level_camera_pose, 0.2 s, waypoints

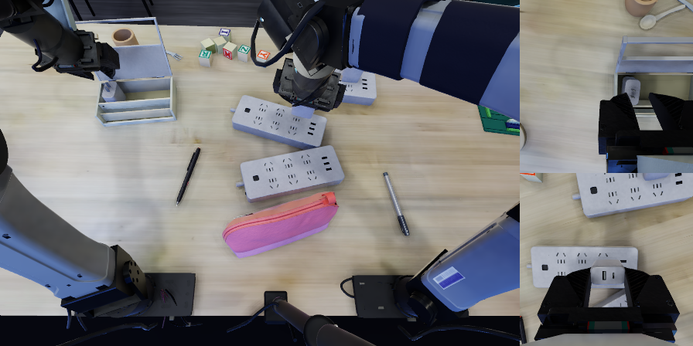R 106 420 353, 14 89 43, 96 -1 -30, 48. L -335 421 421, -7 90 42, 99 2 12, 38. Camera 522, 2 91 40, 100 -3 0
R526605338514589543596499470048 L416605355493590542599502512038

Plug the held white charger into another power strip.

R527604339515588545595499470031
